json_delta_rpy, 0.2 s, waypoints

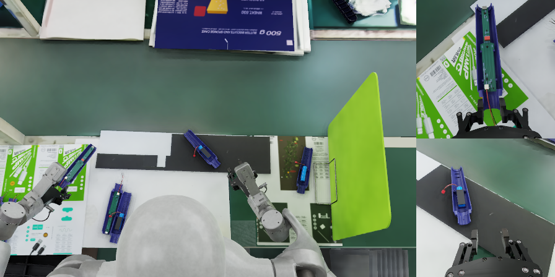R 341 -140 73, 78 36 -51, 50 -85 16, 36. L 284 423 78, 53 -17 -83, -56 -81 -19, 24. Camera 24 -31 1277, 33 -1 -94, -1 -100 1

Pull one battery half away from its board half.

{"right": {"position": {"x": 4.1, "y": 19.7, "z": -3.1}, "rotation": {"roll": 0.7, "pitch": 5.5, "yaw": 4.0}}, "left": {"position": {"x": -10.3, "y": 63.8, "z": -9.5}, "rotation": {"roll": -5.0, "pitch": 4.2, "yaw": 14.4}, "grip": 0.00}}
